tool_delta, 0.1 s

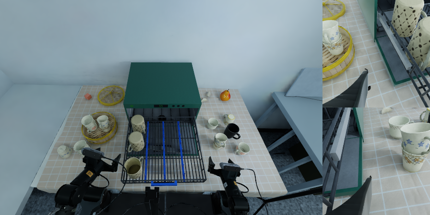R 323 775 262, 4 41 91, 99 9 -8, 100. L -234 669 256, 24 53 82, 96 0 -28, 100. Camera 897, 1 78 62, 100 -2 0

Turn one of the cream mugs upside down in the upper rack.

L512559474463485534500
